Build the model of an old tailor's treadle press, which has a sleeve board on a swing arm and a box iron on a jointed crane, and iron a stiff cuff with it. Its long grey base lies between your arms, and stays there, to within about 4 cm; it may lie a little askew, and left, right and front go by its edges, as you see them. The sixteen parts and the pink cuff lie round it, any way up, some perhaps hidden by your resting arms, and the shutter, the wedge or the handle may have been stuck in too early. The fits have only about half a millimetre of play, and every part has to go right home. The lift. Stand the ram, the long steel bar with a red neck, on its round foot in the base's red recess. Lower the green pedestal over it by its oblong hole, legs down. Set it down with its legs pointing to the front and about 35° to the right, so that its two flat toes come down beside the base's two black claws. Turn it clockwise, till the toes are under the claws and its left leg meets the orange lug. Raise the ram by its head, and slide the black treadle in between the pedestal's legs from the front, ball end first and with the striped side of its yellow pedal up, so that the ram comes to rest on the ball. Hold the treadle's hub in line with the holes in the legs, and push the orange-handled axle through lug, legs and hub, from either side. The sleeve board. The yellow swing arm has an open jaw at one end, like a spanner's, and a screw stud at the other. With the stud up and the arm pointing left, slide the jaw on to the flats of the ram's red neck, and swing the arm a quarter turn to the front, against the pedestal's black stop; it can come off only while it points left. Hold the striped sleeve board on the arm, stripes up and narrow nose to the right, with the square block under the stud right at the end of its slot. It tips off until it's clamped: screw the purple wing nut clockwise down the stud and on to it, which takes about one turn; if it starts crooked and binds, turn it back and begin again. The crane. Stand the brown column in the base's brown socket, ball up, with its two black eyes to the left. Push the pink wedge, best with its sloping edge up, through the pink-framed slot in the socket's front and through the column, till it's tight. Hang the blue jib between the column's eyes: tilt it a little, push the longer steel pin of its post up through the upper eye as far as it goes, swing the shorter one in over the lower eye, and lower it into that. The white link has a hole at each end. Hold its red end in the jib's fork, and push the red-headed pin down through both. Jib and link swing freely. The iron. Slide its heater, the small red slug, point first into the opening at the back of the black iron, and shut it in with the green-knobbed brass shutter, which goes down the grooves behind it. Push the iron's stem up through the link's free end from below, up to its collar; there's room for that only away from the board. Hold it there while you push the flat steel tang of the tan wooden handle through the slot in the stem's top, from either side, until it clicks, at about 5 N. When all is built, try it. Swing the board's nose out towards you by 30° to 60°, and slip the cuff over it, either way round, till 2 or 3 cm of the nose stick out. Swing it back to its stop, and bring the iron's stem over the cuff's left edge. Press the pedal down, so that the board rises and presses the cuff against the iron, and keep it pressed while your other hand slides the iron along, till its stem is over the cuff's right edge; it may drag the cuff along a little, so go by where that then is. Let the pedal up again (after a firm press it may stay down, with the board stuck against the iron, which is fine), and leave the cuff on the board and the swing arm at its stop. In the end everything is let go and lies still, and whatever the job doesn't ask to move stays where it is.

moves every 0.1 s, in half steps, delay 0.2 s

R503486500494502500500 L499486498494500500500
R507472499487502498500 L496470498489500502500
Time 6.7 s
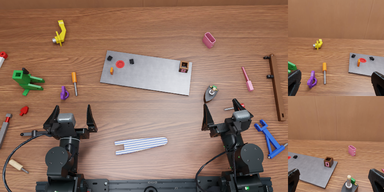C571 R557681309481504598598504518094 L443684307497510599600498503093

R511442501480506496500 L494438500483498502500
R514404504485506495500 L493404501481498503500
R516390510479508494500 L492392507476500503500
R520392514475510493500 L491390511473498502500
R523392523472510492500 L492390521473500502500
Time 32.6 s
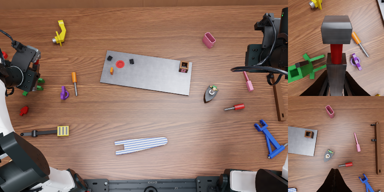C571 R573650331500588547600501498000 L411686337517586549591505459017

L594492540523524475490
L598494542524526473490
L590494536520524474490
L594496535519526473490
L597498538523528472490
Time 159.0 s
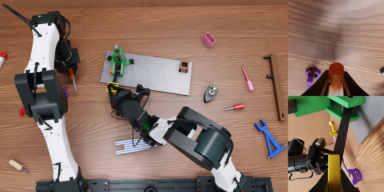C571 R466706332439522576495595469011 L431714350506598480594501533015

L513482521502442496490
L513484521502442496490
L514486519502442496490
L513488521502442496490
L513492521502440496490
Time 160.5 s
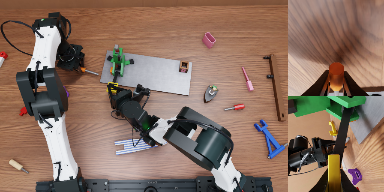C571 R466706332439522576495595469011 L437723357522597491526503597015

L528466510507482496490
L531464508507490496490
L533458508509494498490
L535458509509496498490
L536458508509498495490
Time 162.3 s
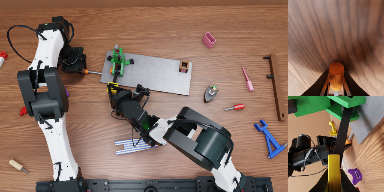C571 R466706332439522576495595469011 L438725356522597492514505599015

L536458514510502494490
L536458514510502494490
L536458511510502494490
L536458511510502494490
L536458508508502493490
L536458508508502493490
L536458511510502494490
L535458512510502494490
L536458511508502493490
L536458511508502493490
L536458514510502494490
L535458512510502494490
R502500499 L525476507506500495490
R500500497499498498490 L515492502502500496490
R502500496 L513498499
L521494500
L527490500
L535486501503498495490
L541482501505500493490
L547480502505500493490
L551476503505500493490
L554476504503500492490
L559474504505502490490
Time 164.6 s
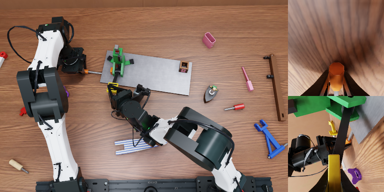C571 R467706332439522576495595468011 L438725356522597493513504599015

L563470506506502489490
L568468504507502486490
L568470504507502486490
L566470506505504485490
L568470504505504485490
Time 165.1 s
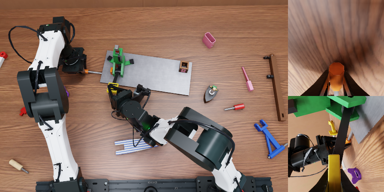C571 R467706332439522576495595468011 L438725356520598494511504599015

L566470506505504485490
L566470506505504485490
L566470506505504485490
L566470506505504485490
L566470506505504485490
L542482503504502489490
R502500499 L525492502502502493490
L513498499502500496490
L520496501
L527492500502500493490
L533488501502502493490
L538486501502502490490
L542484503502502490490
L548480503504502489490
L554478504505502488490
L558476502504502486490
L559474504504502486490
L564472503505504485490
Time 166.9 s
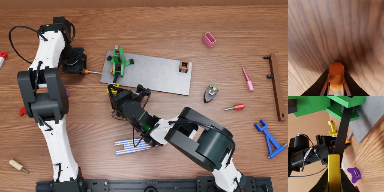C571 R467706332439523576495595468011 L438725356519598494511503599015

L569470503505504485490
L572468503504504483490
L569468503504504483490
L571468505505504482490
L569470506507504483490
L571470505505504482490
L569468503504504483490
L569468503504504483490
L571468505505504482490
L569470506505504482490
L571470505505504482490
L548480503504502489490
R502500499500498500490 L530490501502502493490
L516496500500500494490
L516496500
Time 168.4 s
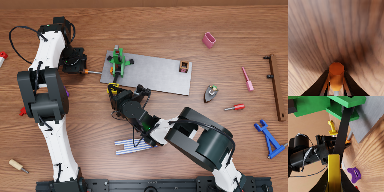C571 R467706331439522576495595468011 L438725356519598495511503599015

L524494500502500493490
L531490499502502493490
L538486501502502490490
L545482500504502489490
L549480502502502487490
L555478502504502486490
L558476502504504486490
L564474503502504485490
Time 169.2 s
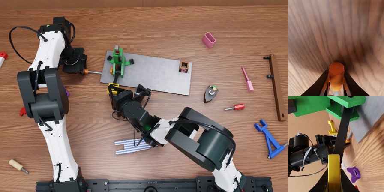C571 R467706331438523575496595468011 L438725356519598495511503599015

L569470503504504483490
L571470505505504482490
L571470505505504482490
L572470503504504483490
L572470503504504483490
L572470503504504483490
L571470505504504483490
L571470505505504482490
L571470505505504482490
L572470503505504482490
L547482502502502487490
R500500500 L527490500502502493490
R502500499 L514498501502500496490
L513498499
L521494500
L527492500502502493490
L533490501501502492490
L538486501502502490490
L544484501504502489490
L549480502502502487490
L554478501504502486490
L559476501502504485490
L559474501502504485490
L565472501504504483490
L571470505505504482490
L571470505505504482490
L571470502503504482490
L571470502503504482490
L571470505505504482490
L571470505505504482490
L571470505505504482490
L571470502503504482490
L571470502503504482490
L571470505505504482490
R500502500 L545482503504502489490
R500500500 L527490500502502493490
R502500499 L514498498499500496490
L514498498
L520494498
L526492499499502493490
L531488499501502492490
L537486502502502490490
L542484503504502489490
L549480502502502487490
L554478501502502487490
L559476501502504485490
L559474501502504485490
L564472503504504483490
L571470505505504482490
L572470503505504482490
L571470502505504482490
L571470502503504482490
L571470502503504482490
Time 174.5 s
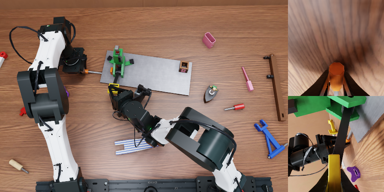C571 R467706331438522575496595468011 L438725356518598495510503599015

L571470505505504482490
L571470505505504482490
L571470505505504482490
L571470502503504482490
L571470502503504482490
L571470505505504482490
R500502500 L547482502502502487490
L527490500501502492490
R499502498499498498490 L514498498499500496490
L513498499
L521496500
L526492499502502493490
L533490501501502492490
L538486498499502490490
L543484500501502489490
L549482502502502487490
L554478504504502486490
L558476502502504485490
